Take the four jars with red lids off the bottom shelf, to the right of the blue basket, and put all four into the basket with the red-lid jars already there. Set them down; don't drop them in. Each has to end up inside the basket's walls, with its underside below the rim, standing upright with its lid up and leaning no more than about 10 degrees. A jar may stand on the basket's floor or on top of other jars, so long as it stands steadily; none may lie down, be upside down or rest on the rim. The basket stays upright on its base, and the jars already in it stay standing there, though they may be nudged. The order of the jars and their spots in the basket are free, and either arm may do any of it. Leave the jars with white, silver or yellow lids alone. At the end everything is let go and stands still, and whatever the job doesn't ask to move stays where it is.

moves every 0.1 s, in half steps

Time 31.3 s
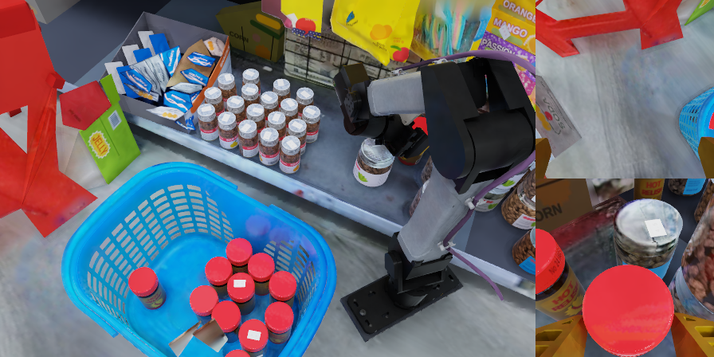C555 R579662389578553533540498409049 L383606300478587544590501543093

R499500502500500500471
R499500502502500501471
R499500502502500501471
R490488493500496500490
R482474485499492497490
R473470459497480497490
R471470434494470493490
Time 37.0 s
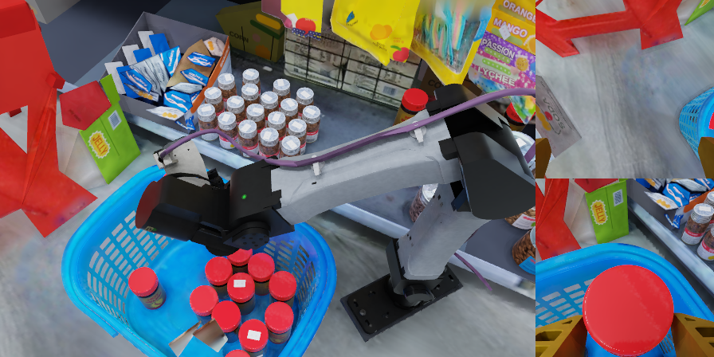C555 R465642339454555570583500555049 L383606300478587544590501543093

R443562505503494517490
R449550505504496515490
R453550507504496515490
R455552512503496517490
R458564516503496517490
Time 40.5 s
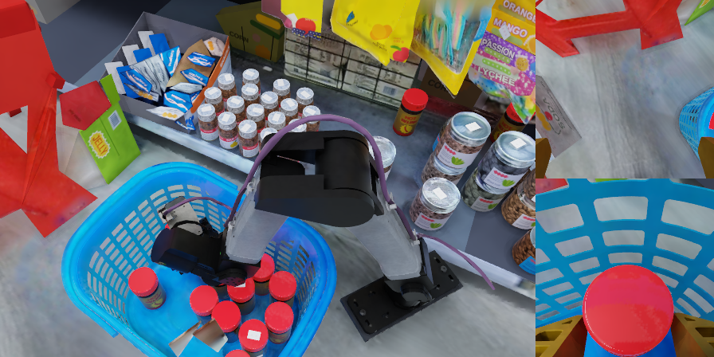C555 R456691344451560563579500561049 L383606300478587544590501543093

R508506502
R506506501
R506506501500500496524
R506506501500502496524
R506506501500502496521
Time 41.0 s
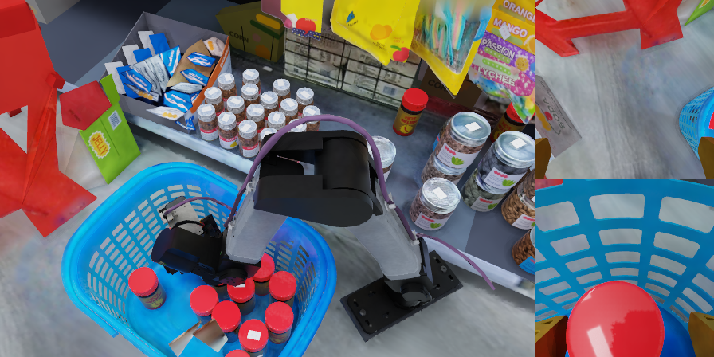C555 R456692345452561563579500561072 L383606300478587544590501543093

R504502500
hold
hold
R517478481501502498500
R533458467503506499500
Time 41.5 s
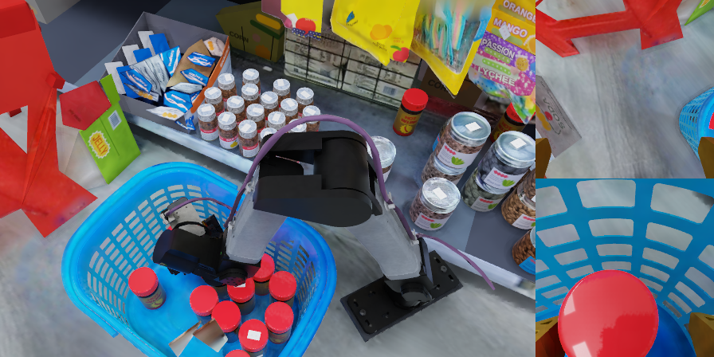C555 R459693345455562564580497560072 L383606300478587544590501543093

R552442458503510497500
R564430452503514497500
R565412455505522502500
R567398458506528505500
R567380465508534510500
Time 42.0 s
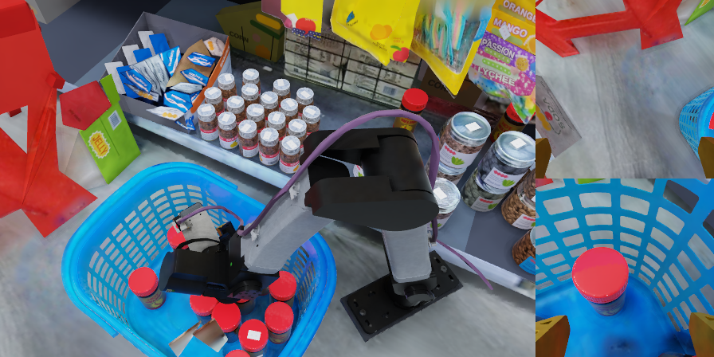C555 R469680335461561569584493554072 L383606300478587544590501543093

R562366471509536515500
R561364486510540516500
R566368495510542516500
R583380507512544512500
R594386515513544510500
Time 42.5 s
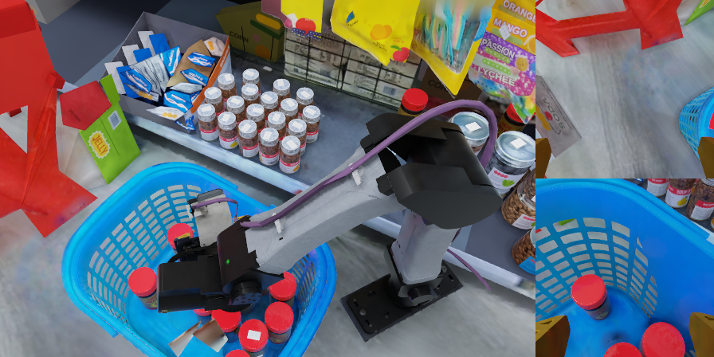C555 R478659332473555579594498533072 L383606300478587544590501543093

R601404529514542508500
R603418538515540507500
R602432546513538506500
R576444535511528505500
R575454543510528507500
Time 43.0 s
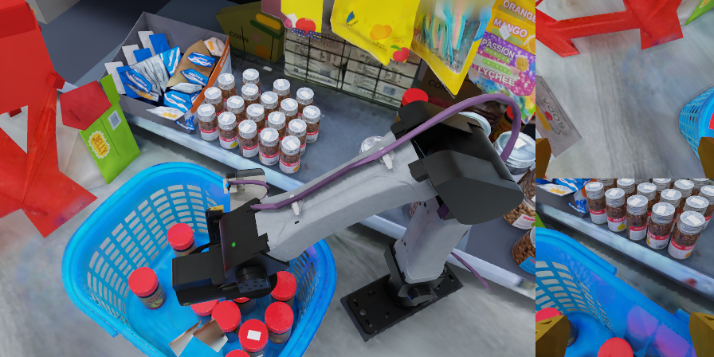C555 R493650338491550586599499512072 L383606300478587544590501543093

R580462547513528506500
R591466557513530506500
R575472543510522502500
R572476544510520502500
R571480548512520503500
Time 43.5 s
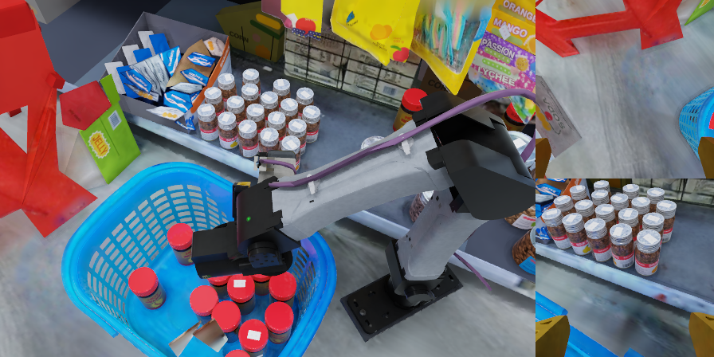C555 R505648347504546589600501495072 L383606300478587544590501543093

R584486558513524501500
R562484543512518503500
R555486543511516505500
R555488547512516503500
R568490558513518501500
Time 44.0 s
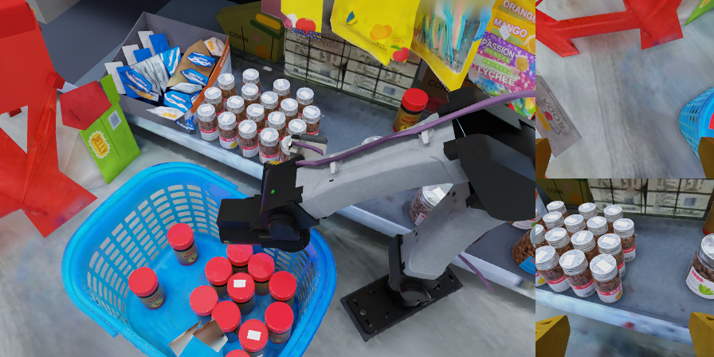C555 R519649357518542589598502479072 L383606300478587544590501543093

R554488546511514501500
R548486544511512501500
R551486547512514499500
R565490554512518497500
R551486543510512498500
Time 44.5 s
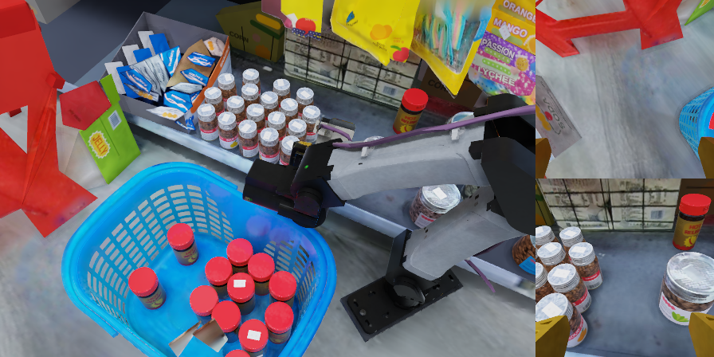C555 R532650367532538587594501465072 L383606300478587544590501543093

R546488543509510500500
R546490548508510502500
R551494547508512502500
R549490551510512502500
R545486556512510503500
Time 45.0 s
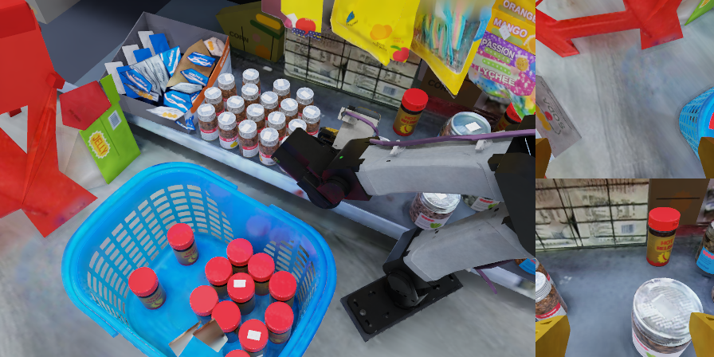C555 R545651376544534583588500453072 L383606300478587544590501543093

R533484548511506505500
R531484554509502504500
R530486560509500504500
R524488553509498504500
R524488557512494503500
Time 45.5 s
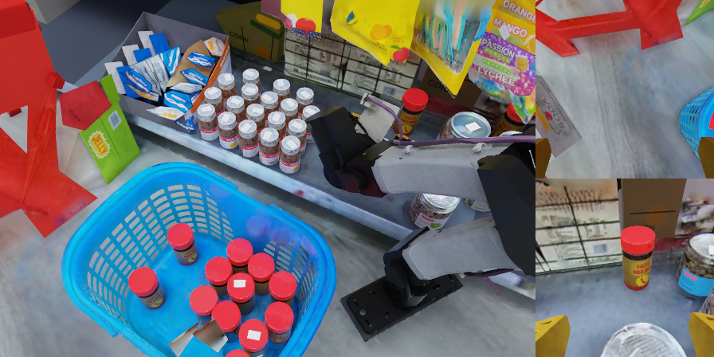C555 R557652383554531578583499444072 L383606300478587544590501543093

R526486564513492501500
R524484559512492503500
R520486557512490503500
R514488555512488503500
R520496549509490504500
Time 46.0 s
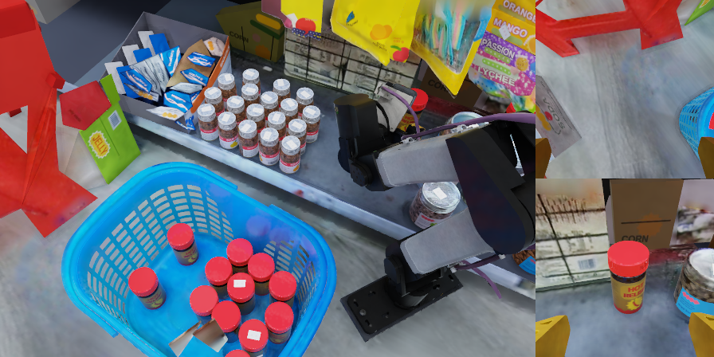C555 R567654392558529576580496440072 L383606300478587544590501543093

R513496543509488504500
R504490539511488505500
R499490535508490506500
R497490531508490506500
R497486530508492506500
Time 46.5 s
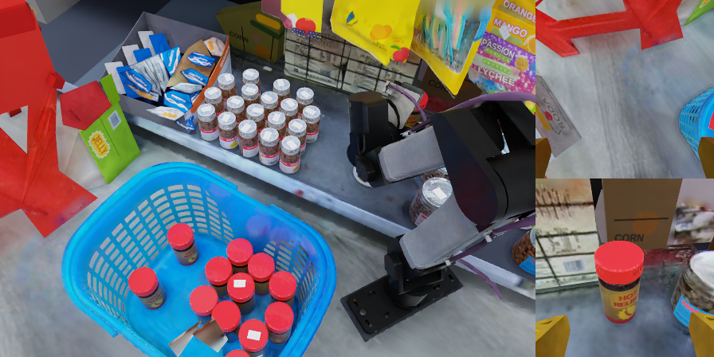C555 R571657395559530575580494440072 L383606300478587544590501543093

R497484531510492507500
R496482533510492507500
R494480537512492508500
R490474537512492508500
R486468535515492507500
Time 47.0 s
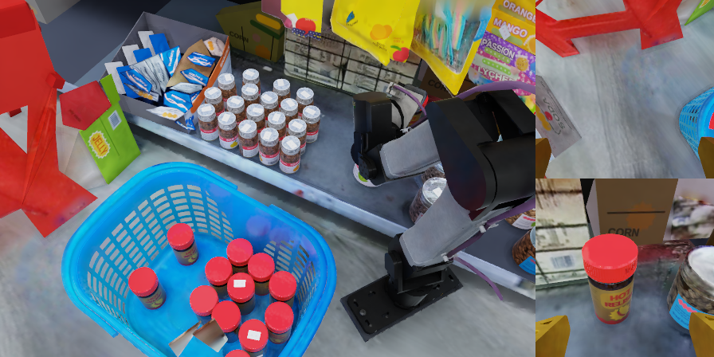C555 R574659396560532573579492439072 L383606300478587544590501543093

R483466532515490507500
R483470527515490507500
R483470527515490507500
R484470526515492507500
R487474525513494506500
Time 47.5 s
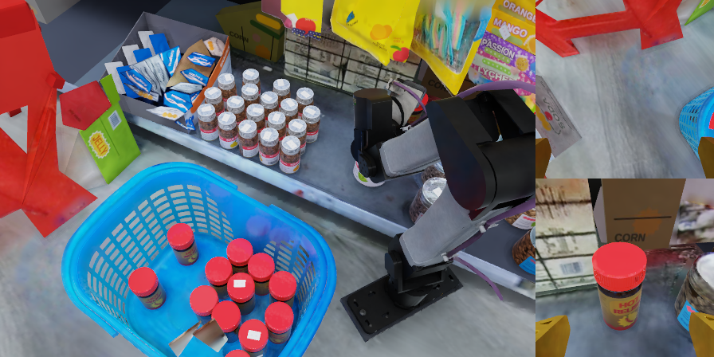C555 R573658398558531575580494440072 L383606300478587544590501543093

R490480517509494504500
R494488508505496502500
R497496501
hold
hold
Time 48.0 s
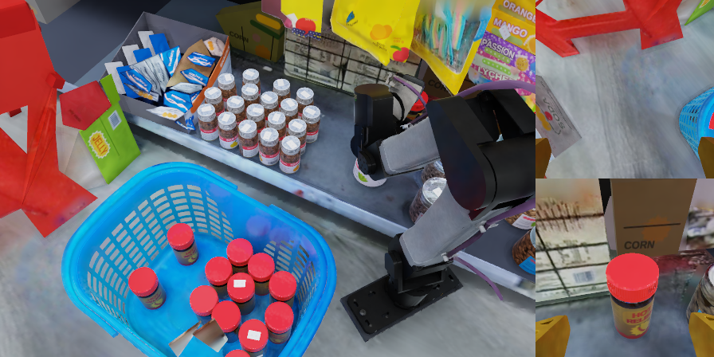C555 R572656400556529578581498442072 L383606300478587544590501543093

hold
R508504517499498502500
R514508537498494505500
R525516551496494505500
R529524557494494504500
R526528549494494504500
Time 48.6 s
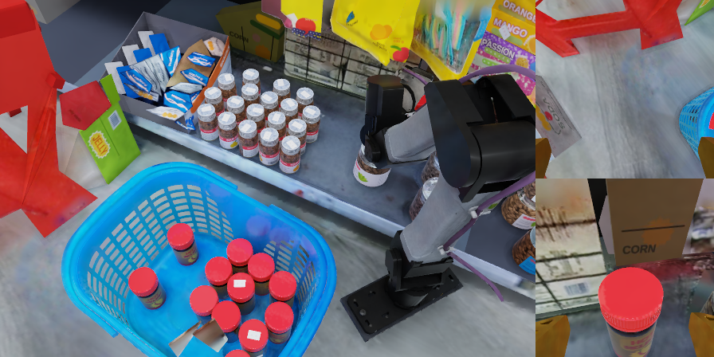C555 R577658407556532577581499442072 L383606300478587544590501543093

R522526543494496504500
R519520535497496503500
R517518530497498503500
R510516518
R502512510
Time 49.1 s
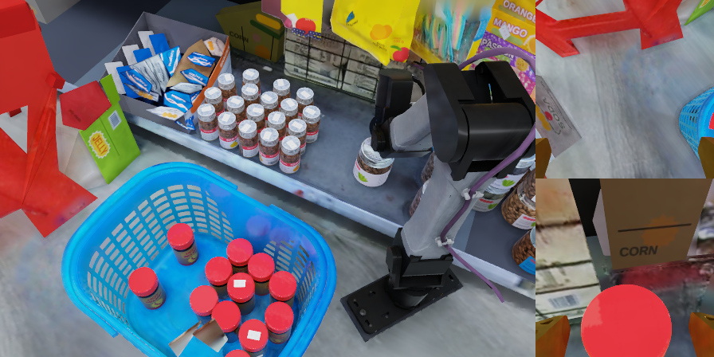C555 R582660412555535576581499442072 L383606300478587544590501543093

R498508505
R498508505
R498508504498500499460
R500508504498500499460
R498508504498500499465
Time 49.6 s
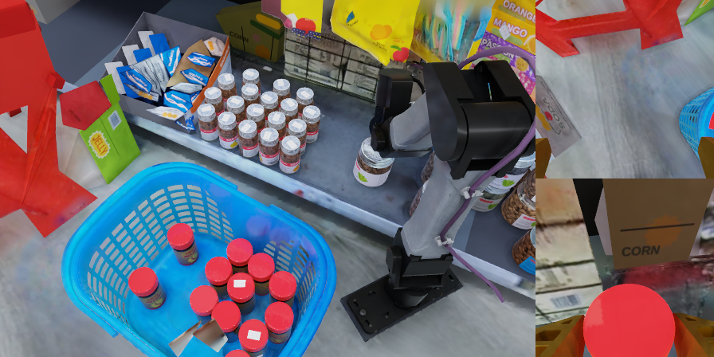C555 R581660413554535576582499442050 L383606300478587544590501543093

R499506502498500499470
R500506500497500501470
R499506497497500501470
R494496480498504499490
R487484461498508499490
R470486445498508499490
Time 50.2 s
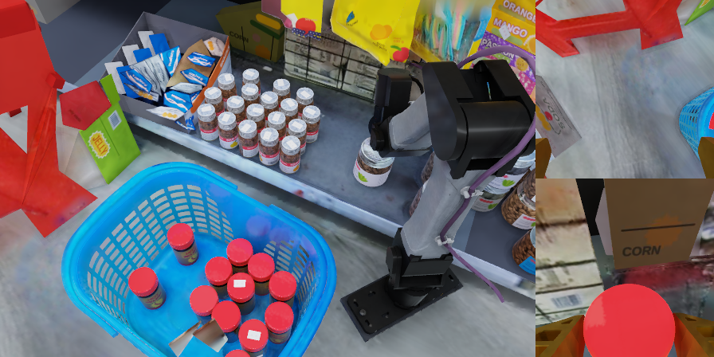C555 R580660412555535576582498442050 L383606300478587544590501543093

R455486431498506499490
R442486430501504498490
R439484431503504497490
R451484438503508497490
R451478443505508498490
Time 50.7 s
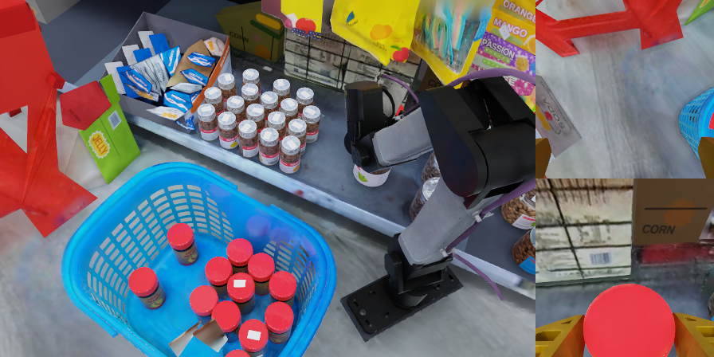C555 R565660403550537578585495448050 L383606300478587544590501543093

R450472446507508499490
R443468446509508500490
R444460444511508501490
R449450444513508500490
R450442446515508500490
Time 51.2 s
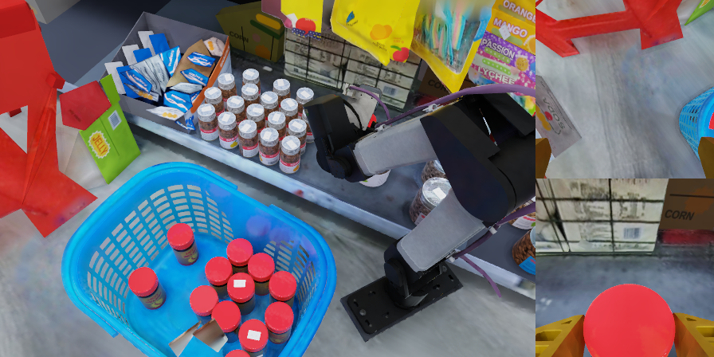C555 R549659394544539581589493455050 L383606300478587544590501543093

R472444461515512500490
R481448450514510502490
R485450436516508503490
R484450429516506503490
R486468430515504505490
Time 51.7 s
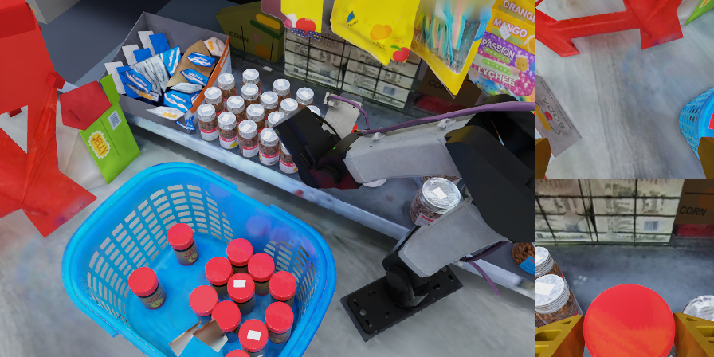C555 R538655385538539584592497461050 L383606300478587544590501543093

R498484437514504504490
R504494443514504504490
R515490456514506502490
R528498469514508498490
R534502478512510492490
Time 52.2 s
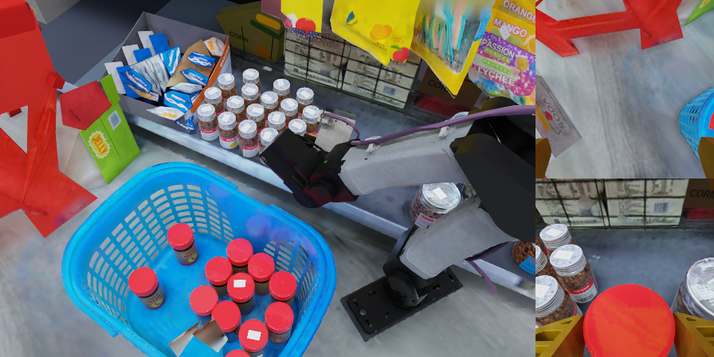C555 R534658378532541585593501464050 L383606300478587544590501543093

R532504484513510491490
R523500488512508492490
R520502489513508491490
R521500492514508493490
R519504491512508492490
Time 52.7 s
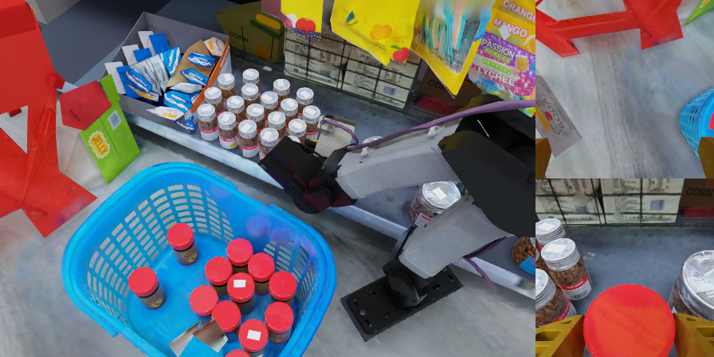C555 R534660377534539586593501463050 L383606300478587544590501543093

R519510491509506491490
R518512490507506490490
R518512489504504491490
R519510487501502494490
R520510485499502493490
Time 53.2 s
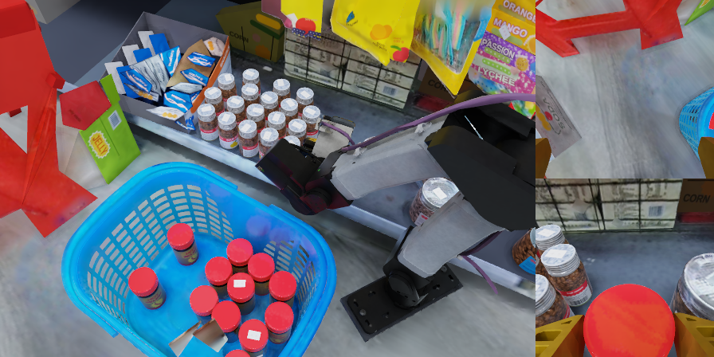C555 R534660378536536586592501462050 L383606300478587544590501543093

R520510485499502493490
R520510485499502493490
R520510485499502493490
R519510487498502495490
R516510490496500494490
R515510491494500493490
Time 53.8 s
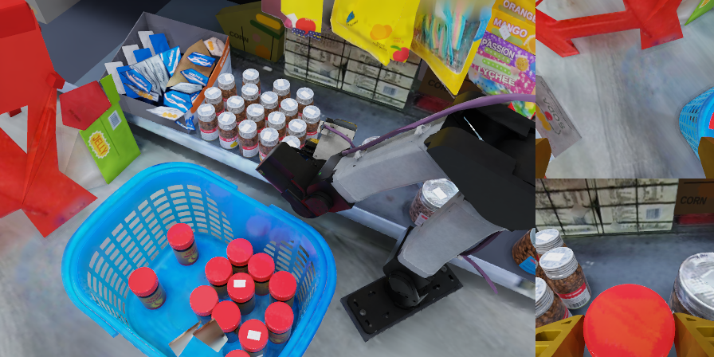C555 R535660377536533587592503461050 L383606300478587544590501543093

R513510491493500492490
R513510491493500492490
R513510491493500492490
R506506496497500497490
R497500501500500500490
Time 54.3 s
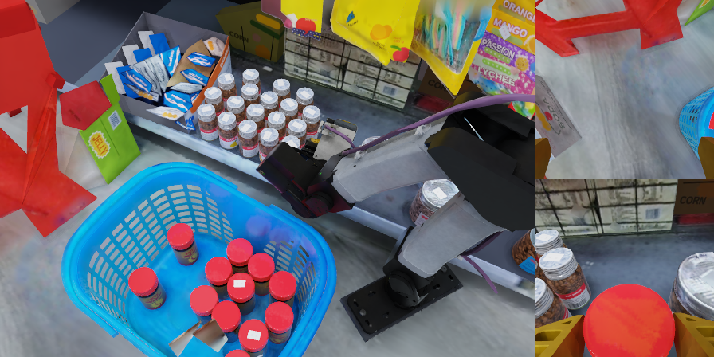C555 R535660377536533587592503460050 L383606300478587544590501543093

R498500499500500500526
R500500500500500500526
R500500500500500500522
R495496502
R493492506
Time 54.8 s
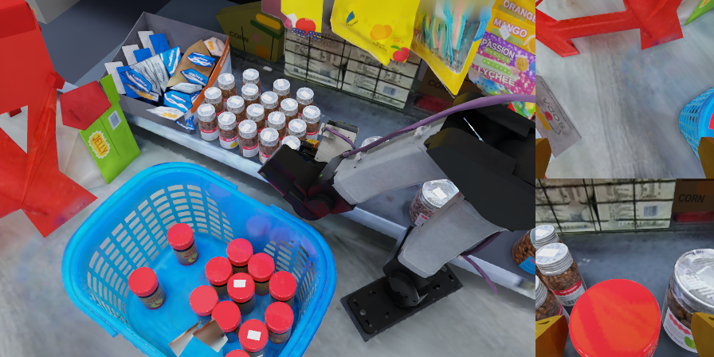C555 R536661377537534587592502460075 L383606300478587544590501543093

R493492506
R498488510486500498500
R500484513470498493500
R502474519458498496500
R506468520452500500500
R508470510447498505500
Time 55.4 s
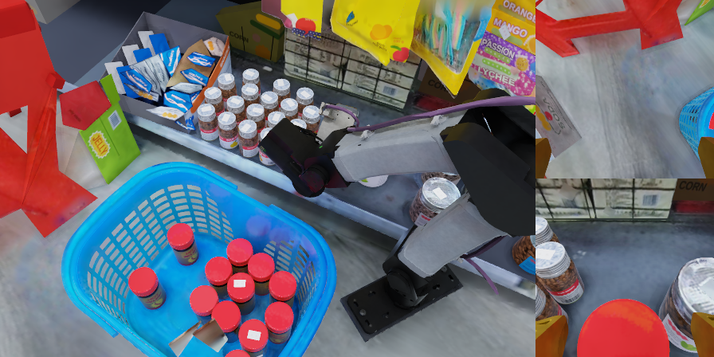C555 R536658380538549578591495459075 L383606300478587544590501543093

R504476500443496509500
R501480487441492513500
R498480479442490515500
R495480472444490521500
R493480466445490523500
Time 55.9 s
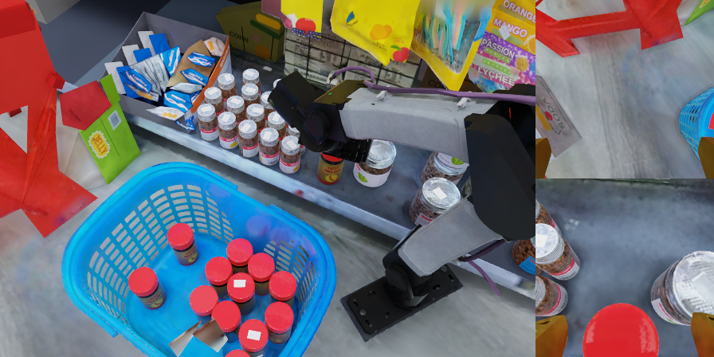C555 R536655379532575558592491461075 L383606300478587544590501543093

R489482462445490525500
R483484461446490528500
R475484473453490531500
R472488485461490533500
R477510496470494528500
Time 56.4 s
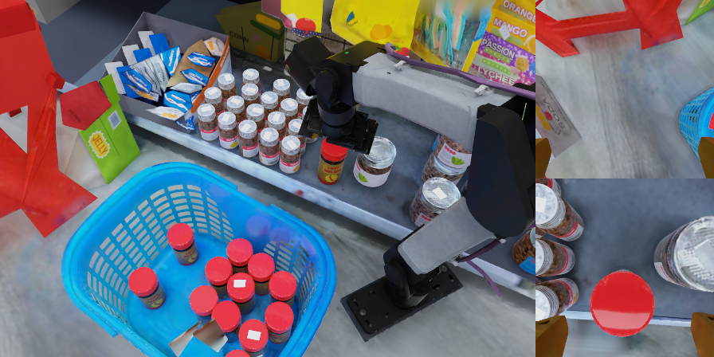C555 R534652375516592535593498463075 L383606300478587544590501543093

R485526504477496520500
R490528507484496515500
R491526509491494509500
R493526510497494507500
R493526510498494505500
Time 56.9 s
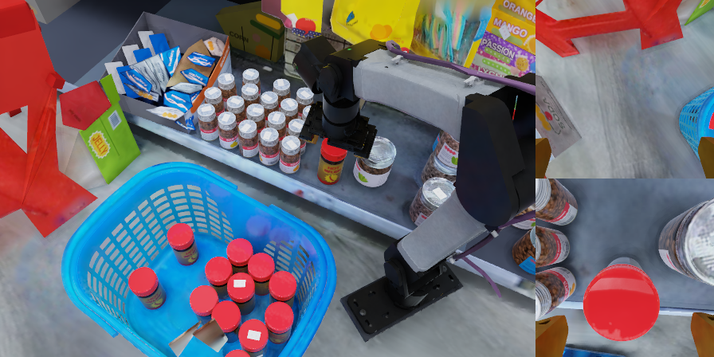C555 R534657374511596526593499463075 L383606300478587544590501543093

R494524513500496504500
R494520513
R493520510501496503500
R496520509
R496518509499496502500
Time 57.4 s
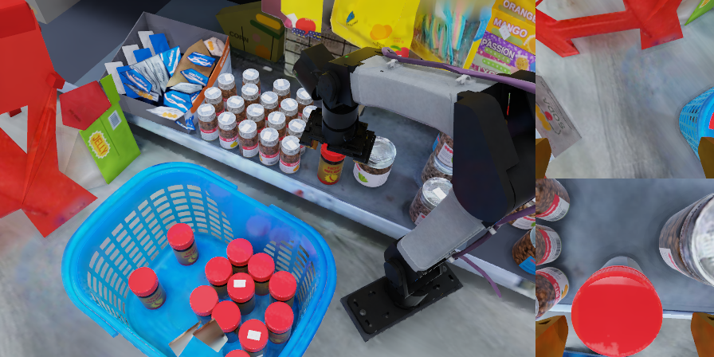C555 R535661374512596524593498463075 L383606300478587544590501543093

R496514509
R495508511
R493506510
R495506511
R496506509
R494504508
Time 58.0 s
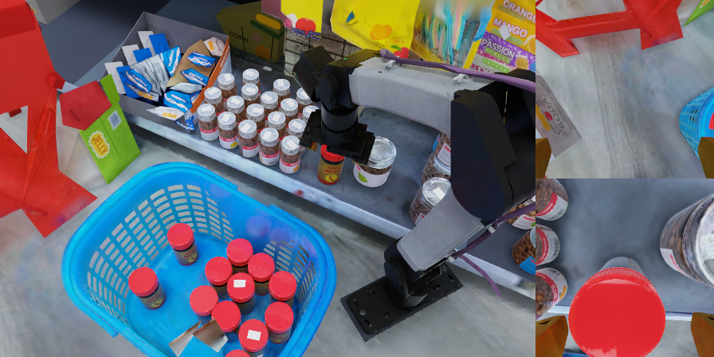C555 R535662374512596524593498463075 L383606300478587544590501543093

R495504506
R495502506
R498502504
hold
hold
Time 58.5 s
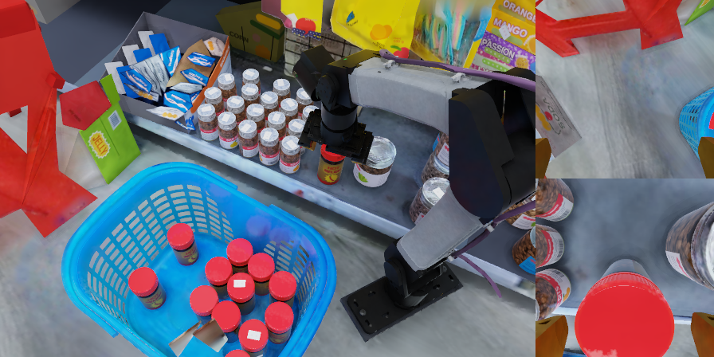C555 R534662375510596525593499464075 L383606300478587544590501543093

hold
hold
R500498500500500500460
R500498500500500500460
R500500500500500500463
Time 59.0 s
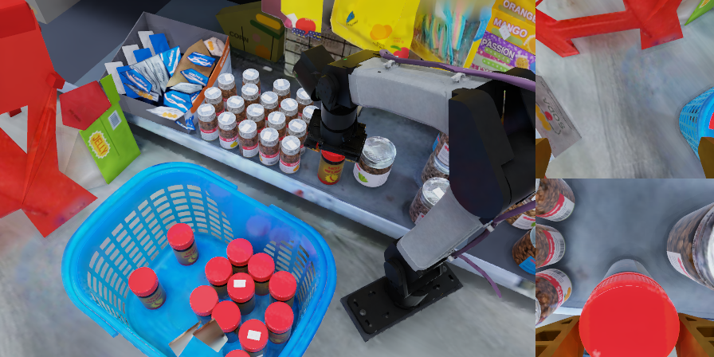C555 R534662375510596525594499465050 L383606300478587544590501543093

R503500499500500500470
R503498499500500500470
R503498499500500500470
R499466513508498502490
R497434525517498501490
R496424551531492499490
